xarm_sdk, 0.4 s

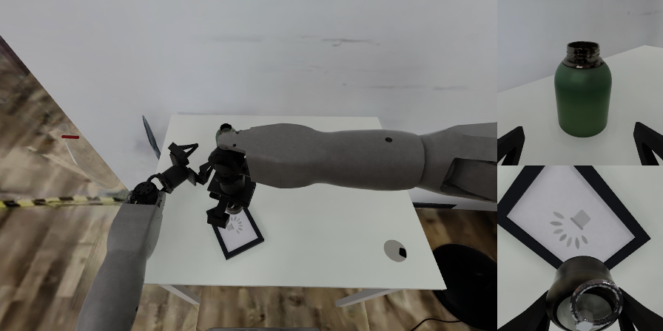R 455 99 94, 2 1 -100, 31 95 1, 53. L 630 197 68, 74 -67 -6, -67 -74 0, 89. Camera 162 62 681, 57 0 -82, 0 -100 0
right.set_servo_cartesian([455.4, 99.1, 93.5, 179.4, 1.0, 161.8])
right.set_gripper_position(496)
left.set_servo_cartesian([630.4, 197.0, 68.1, -178.8, -86.8, -43.4])
left.set_gripper_position(843)

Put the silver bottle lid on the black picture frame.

right.set_servo_cartesian([417.1, 100.9, 43.3, 179.8, -0.1, 160.2])
right.set_gripper_position(111)
left.set_servo_cartesian([627.6, 198.6, 69.5, -177.9, -86.9, -44.4])
left.set_gripper_position(850)
